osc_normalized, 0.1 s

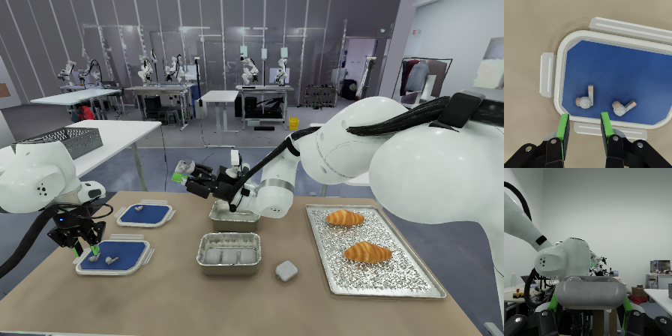R 463 165 296, -11 89 44, 99 13 0, 60. L 394 444 65, 0 0 -100, 18 -98 0, 35. Camera -83 -43 575, 90 0 -44, 1 -100 1

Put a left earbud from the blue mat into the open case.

[0.000, 0.000, 0.000, 0.000, 0.000, 0.000, 0.53, -0.003, -0.001, -0.072, 0.000, 0.000, 0.000, 0.14]
